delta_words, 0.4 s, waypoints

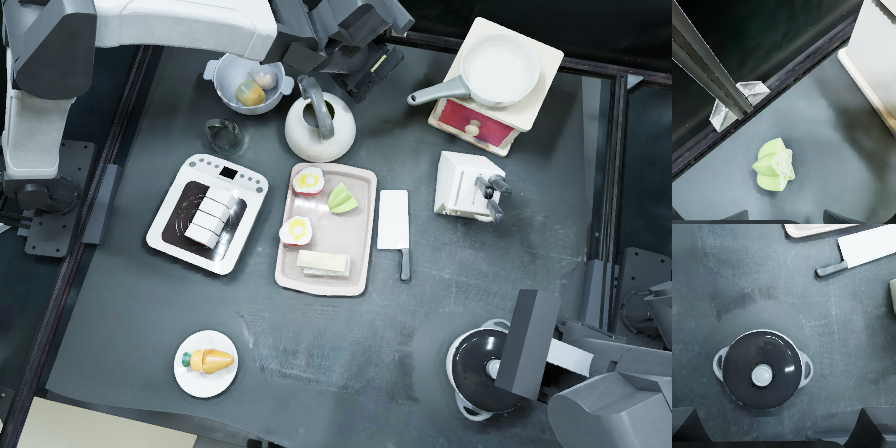R 254 537 -43, -25 96 10, 34 -1 94, 39. L 28 666 424, 46 76 46, 62 9 -78, 63. Camera 712, -1 97 24, 100 1 0

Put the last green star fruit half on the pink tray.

R near 1 tipaway 0 open 1 L up 14 away 14 tipaway 3 ccw 2 tipright 3 close 1
